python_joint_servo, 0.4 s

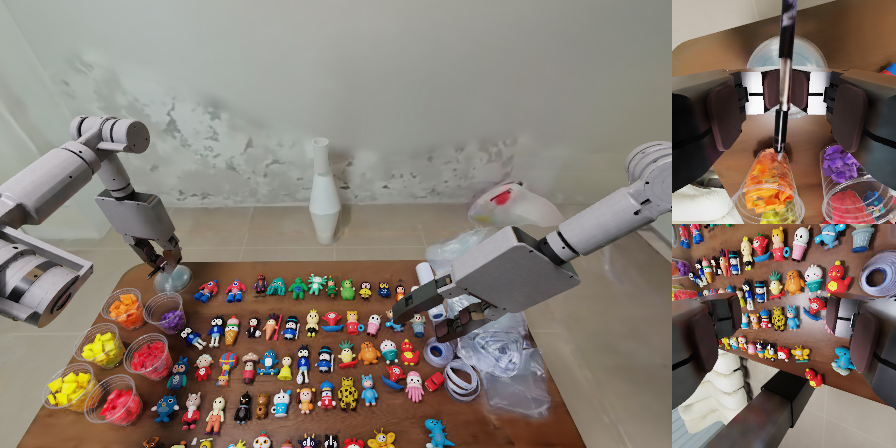R joints -40 41 53 -113 91 90 57, 401 -169 200, 6 54 -84, -9 -84 -54, 101. L joints -150 -80 122 -39 -33 93 0, 672 507 49, 1 0 -100, -24 -97 0, 14. Torso joints 314. Base. Camera 60 1 801, 73 0 -68, 0 -100 -1
right.servo_j([-0.695, 0.724, 0.927, -1.966, 1.591, 1.573, 0.989])
right.gripper.move(0.101)
left.servo_j([-2.626, -1.394, 2.137, -0.688, -0.581, 1.628, 0.009])
left.gripper.move(0.014)
torso.move(0.314)
base.move(0.000, 0.000, 0.000)

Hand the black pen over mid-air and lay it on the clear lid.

left.servo_j([-2.620, -1.399, 2.140, -0.664, -0.579, 1.604, 0.015])
left.gripper.move(0.015)
base.move(0.000, 0.000, -0.001)
